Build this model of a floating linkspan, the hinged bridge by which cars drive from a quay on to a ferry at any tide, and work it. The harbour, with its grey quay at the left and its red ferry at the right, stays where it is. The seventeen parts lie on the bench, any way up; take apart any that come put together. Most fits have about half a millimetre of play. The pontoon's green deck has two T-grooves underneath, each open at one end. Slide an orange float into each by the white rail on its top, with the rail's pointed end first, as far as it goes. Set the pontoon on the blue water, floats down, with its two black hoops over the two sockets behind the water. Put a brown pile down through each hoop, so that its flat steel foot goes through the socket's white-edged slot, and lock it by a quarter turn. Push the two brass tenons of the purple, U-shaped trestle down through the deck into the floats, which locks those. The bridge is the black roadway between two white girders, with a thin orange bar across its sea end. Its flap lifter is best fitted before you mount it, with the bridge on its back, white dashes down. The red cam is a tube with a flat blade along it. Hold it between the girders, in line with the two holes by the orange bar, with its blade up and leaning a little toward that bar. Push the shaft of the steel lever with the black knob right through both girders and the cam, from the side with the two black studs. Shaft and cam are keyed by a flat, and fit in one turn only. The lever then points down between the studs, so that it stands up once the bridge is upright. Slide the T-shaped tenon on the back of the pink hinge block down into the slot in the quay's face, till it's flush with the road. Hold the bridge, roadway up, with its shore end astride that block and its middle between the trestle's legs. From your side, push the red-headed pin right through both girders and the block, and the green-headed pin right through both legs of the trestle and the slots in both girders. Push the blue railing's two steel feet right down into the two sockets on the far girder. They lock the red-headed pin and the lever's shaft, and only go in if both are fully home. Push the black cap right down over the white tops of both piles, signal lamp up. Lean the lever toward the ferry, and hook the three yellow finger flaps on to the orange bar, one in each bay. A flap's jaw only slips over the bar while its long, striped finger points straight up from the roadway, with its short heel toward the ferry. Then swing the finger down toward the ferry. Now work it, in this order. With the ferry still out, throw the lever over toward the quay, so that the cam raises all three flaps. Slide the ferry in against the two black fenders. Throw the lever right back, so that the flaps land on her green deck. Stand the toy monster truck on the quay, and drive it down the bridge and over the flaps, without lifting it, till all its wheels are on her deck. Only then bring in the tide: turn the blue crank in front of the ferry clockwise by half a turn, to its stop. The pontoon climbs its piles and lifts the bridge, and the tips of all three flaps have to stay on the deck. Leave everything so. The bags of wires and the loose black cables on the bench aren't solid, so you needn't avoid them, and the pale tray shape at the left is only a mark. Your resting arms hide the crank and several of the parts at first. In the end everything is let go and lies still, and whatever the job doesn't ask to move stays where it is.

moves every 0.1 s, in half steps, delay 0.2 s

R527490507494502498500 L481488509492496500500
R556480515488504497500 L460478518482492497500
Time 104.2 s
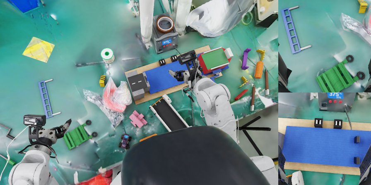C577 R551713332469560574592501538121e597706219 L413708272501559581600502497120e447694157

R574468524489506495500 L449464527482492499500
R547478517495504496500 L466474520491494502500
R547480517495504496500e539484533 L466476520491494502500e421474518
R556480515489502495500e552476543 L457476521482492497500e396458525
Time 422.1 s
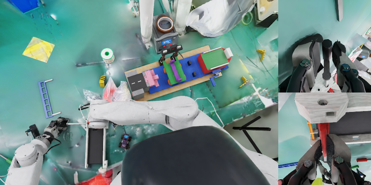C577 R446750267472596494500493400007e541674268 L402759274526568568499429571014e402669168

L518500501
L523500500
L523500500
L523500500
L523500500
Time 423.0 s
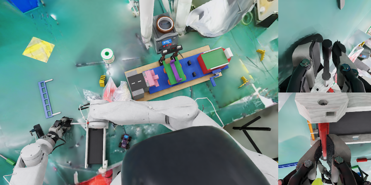C577 R446750267473596494500493400007e541674268 L408758274525568569499429571014e403669167

L518500501
L518500501
L515500500
L511500499
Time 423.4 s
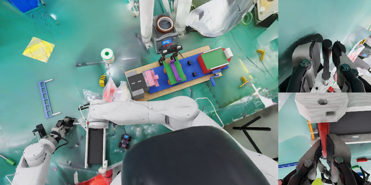C577 R446750267472596494500493400007e541673268 L411758274526568568499429571014e403669166

L508500500
L506500500
L506500500
L506500500
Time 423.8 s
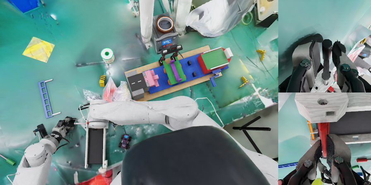C577 R446750267472596494500493400007e541673268 L412758274526568568499429571014e403669166

L504500499
hold
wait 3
R501500498 L503502497487500501490
R499498498 L508504494477500500490
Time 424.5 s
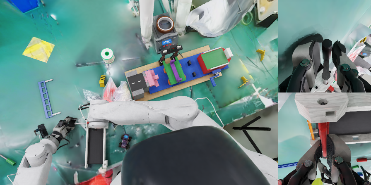C577 R445750267472596494500493400007e541673268 L412758274527568568499429571014e403669167

L511500499491502502490
L507496504508500502490
L507496504516500500490
L509496505521500499490
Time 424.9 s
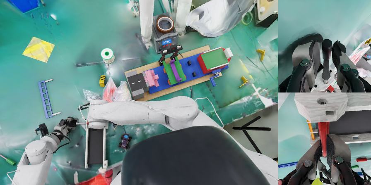C577 R445750267472596494500493400007e541673268 L414758274526572564500434575014e403669167

L509500498501500498490
L510506492480500499490
L507502498483500502490
L506498502491500502490
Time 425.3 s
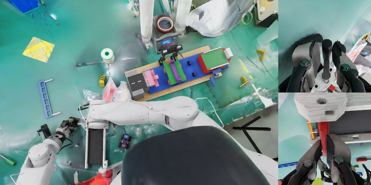C577 R445749267472596494500493400007e540673268 L417759273528571565499433574014e404670166

L507496504506500502490
L506494508518500501490
L505498504513498499490
hold
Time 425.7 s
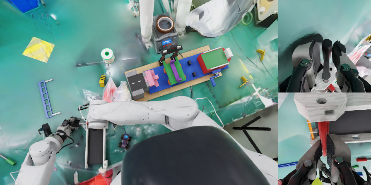C577 R445749267472596494500493400007e540673268 L418758274527570567500431572014e403669166

L496500501
L494500500
L494500500
L494500500
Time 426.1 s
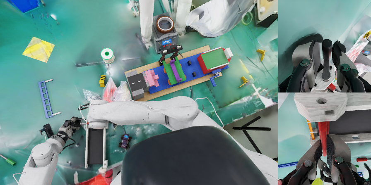C577 R445749267472596494500493400007e540673268 L419758274527568568499430571014e404670165

L496500501
L496500501
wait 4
L503502497490500499490
L506504493479500501490
L509500498493502502490
L512496503510502501490
L514498502513500497490
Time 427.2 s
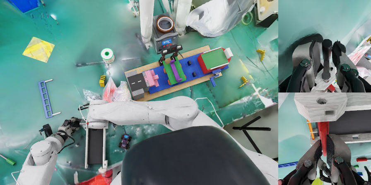C577 R445749267472596494500493400007e540673268 L419758273526573563499435576014e404670166

L515498500511500497490
L512502495492502498490
L513506491473502499490
L513498499494502500490
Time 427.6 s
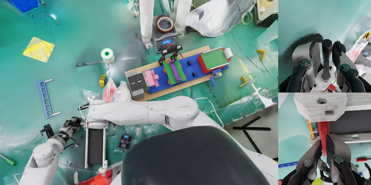C577 R445749267472596494500493400007e540673268 L420758273526570567498431572014e404670165

L516492509523502500490
L516498502519502499490
L511502497
L507500498
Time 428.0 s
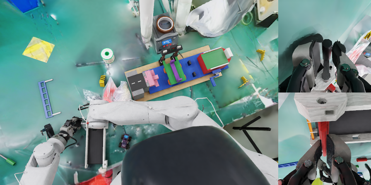C577 R445749267472596494500493400007e540673268 L421758274525568568499429571014e404670165

L507500498
L507500498
L507500498
L507500498
L507500498
L504500499
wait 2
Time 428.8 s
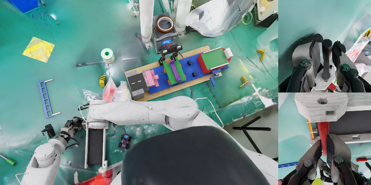C577 R445749267472596494500493400007e540673268 L422758274526568568499429571014e405671164

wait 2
L506500500
L510500501
L508500500
L510500501
L513500499499500498490
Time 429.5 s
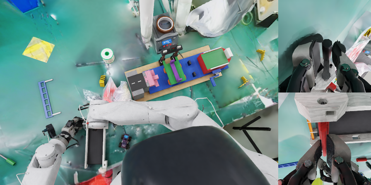C577 R445749267472596494500493400007e540673268 L423758274526568568500429571014e405671164

L511500499
L508500500
L512500501
L510500501
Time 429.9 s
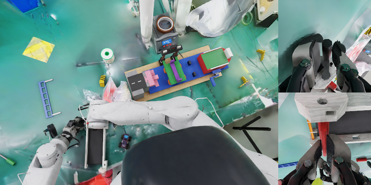C577 R445749267472596494500493400007e540673268 L424758274527568568499430571014e405671164

L506500500
hold
hold
hold
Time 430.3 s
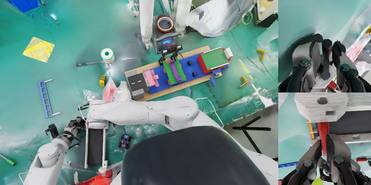C577 R445749267472596494500493400007e540673268 L426758274527568568499430571014e406671164

L502500501
L504500501
L504500501
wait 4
L502500499500502500514
L502500499500502500508
L502500501500500500505
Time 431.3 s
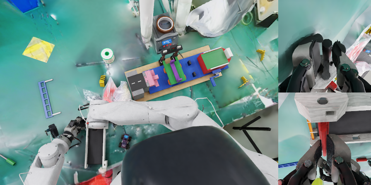C577 R445749267472596494500493400007e540673268 L426758274527568568499430571014e406671164

L491502502
L494500500
L494500500
L494500500
